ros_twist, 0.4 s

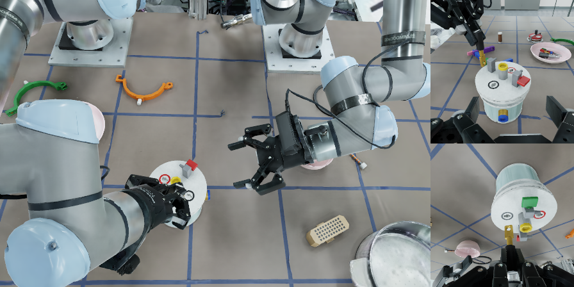R 655 -28 231, -53 37 -77, -58 -81 1, 15. L 580 85 192, 9 -89 -44, -99 -10 1, 88. Camera 876 14 801, -50 5 -86, 1 100 5

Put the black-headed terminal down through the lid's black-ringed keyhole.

right_twist: {linear: {x: -0.049, y: 0.032, z: -0.074}, angular: {x: 0.00, y: 0.00, z: 0.00}}
right_gripper: {position: 0.000}
left_twist: {linear: {x: 0.000, y: 0.000, z: 0.000}, angular: {x: 0.00, y: 0.00, z: 0.00}}
left_gripper: {position: 0.088}
